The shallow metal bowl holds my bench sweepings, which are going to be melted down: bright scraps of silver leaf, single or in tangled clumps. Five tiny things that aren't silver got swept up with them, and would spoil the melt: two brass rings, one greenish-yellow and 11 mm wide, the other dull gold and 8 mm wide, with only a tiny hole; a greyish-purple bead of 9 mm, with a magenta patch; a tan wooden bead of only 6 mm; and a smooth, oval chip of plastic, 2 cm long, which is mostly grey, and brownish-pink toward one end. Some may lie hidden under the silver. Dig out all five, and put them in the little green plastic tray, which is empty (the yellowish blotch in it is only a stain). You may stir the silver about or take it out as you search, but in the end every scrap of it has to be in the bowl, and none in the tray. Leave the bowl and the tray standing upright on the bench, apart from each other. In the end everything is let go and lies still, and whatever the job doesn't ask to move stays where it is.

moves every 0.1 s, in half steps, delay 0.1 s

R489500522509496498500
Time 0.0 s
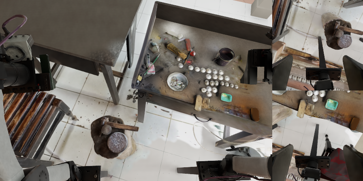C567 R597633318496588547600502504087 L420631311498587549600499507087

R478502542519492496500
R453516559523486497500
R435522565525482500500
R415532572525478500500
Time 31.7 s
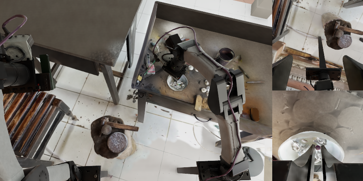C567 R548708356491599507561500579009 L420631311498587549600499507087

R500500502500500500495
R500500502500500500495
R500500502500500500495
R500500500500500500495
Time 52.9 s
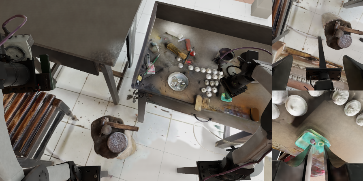C567 R611706332495599511590500543019 L420631311498587549600499507087

R496396499532494493500
R449396508530476495500
R403420518519456496500
R359466522502440499500
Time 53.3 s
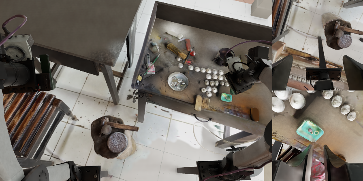C567 R609692335498597526589490545019 L420631311498587549600499507087

R342486526494432499500
R347494527492434498495
R356508527488436497495
R361520522484440496495
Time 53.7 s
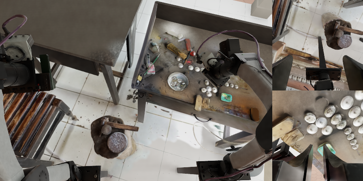C567 R584689342491596526569487571016 L420631311498587549600499507087

R365524521484442496500
R383530515484450496500
R399534511484456496500
R428542501482468496500
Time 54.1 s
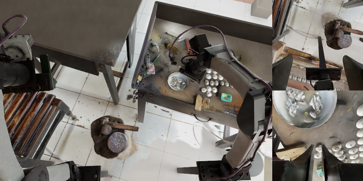C567 R563693349487597519547489588013 L420631311498587549600499507087

R447548498482476496500
R472546487482484496500
R486538482484488498500
R493522480488490499500
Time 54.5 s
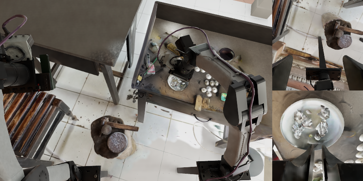C567 R555700352488598513538492592013 L420631311498587549600499507087

R492510482490492500500
R492504482492492500500
R492504482492492500500
R492506482492492500500
R492506482492492500500
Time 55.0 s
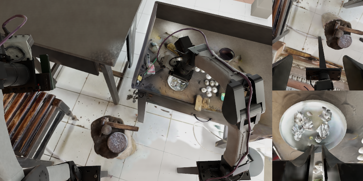C567 R555701352488599512538493592013 L420631311498587549600499507087

R492506482492494500500
R491504486494494501500
R492502490495496503500
R495500497
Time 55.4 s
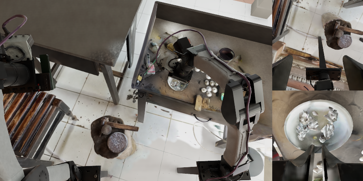C567 R555702350489599509535496594013 L420631311498587549600499507087

hold
hold
hold
hold
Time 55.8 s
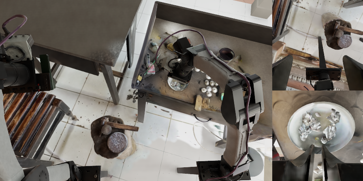C567 R554702349487599508534497594013 L420631311498587549600499507087

hold
R506502499500502498500
R509504498499502498500
R507514498497502497500
R505524497495502497500
R505530497493502496500
R504532499493502496500
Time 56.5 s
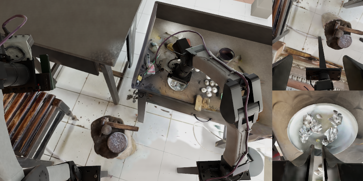C567 R554704349488599506534499594013 L420631311498587549600499507087

R503522503
R503516503
R503506503
R501502502
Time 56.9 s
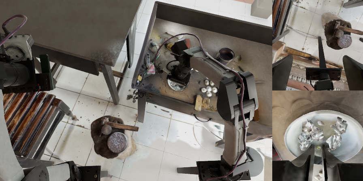C567 R554708349489599503534501594013 L420631311498587549600499507087

hold
R503502503
R503502503
R503502503
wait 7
R502502500500502500495
R502502499499500498495
R502502499499500498495
R500502498498500500495
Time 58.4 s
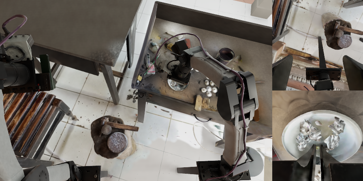C567 R554708349489599504534500594006 L420631311498587549600499507087

R499502496498500500495
R499502496498500500496
R501482496502500500508
R499464496506500501500
R499428498515502506500
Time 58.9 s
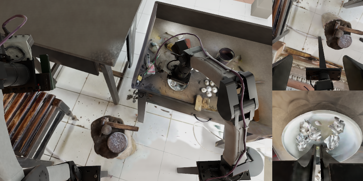C567 R554708349489599504534500594006 L420631311498587549600499507087

R498392500524504510500
R534372496528522511500
R569368494532540512500
R613404482524562510500
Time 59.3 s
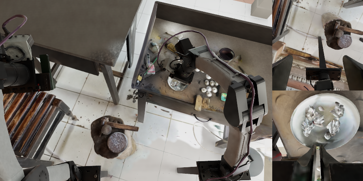C567 R557699347487599510539496592006 L420631311498587549600499507087

R639440478517576508500
R643468477513584507500
R641478476513588505500
R637482479516588504500
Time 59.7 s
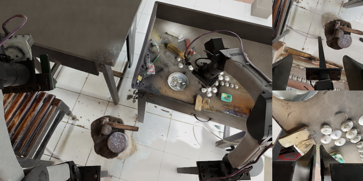C567 R580693340489598516571497570006 L420631311498587549600499507087

R632482482518588502500
R616490487516580502500
R603498490512572501500
R573510497506550499500
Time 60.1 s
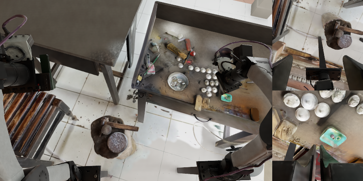C567 R601696333496598518595498532006 L420631311498587549600499507087

R551518500502534499500
R525522506499518498500
R513528507496510499500
R508518508
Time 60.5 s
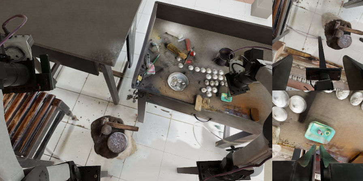C567 R608699331498599516599500515006 L420631311498587549600499507087

R509504513
R509494513505502495500
R509492513505502495500
R509492513505502495500
